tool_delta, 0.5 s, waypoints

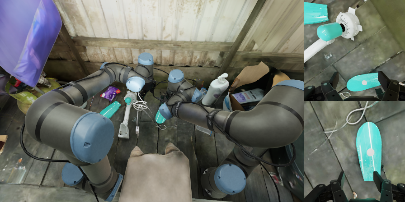R 119 918 516, -1 100 -1, -90 -1 45, 67. L -38 845 542, -2 100 -4, 64 5 77, 87. Camera 983, -1 86 52, 100 1 0

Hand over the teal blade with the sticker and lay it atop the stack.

R482544512502498487499 L545469491498502440499
